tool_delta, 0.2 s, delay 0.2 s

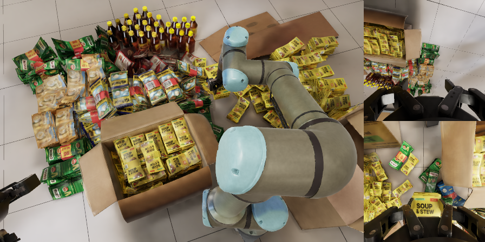R 171 876 548, 0 100 0, -96 0 -30, 62. L -398 582 91, -24 87 43, -87 1 -49, 88. Camera 1247, 0 91 42, 100 0 0

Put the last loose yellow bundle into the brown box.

R539548421500499491461
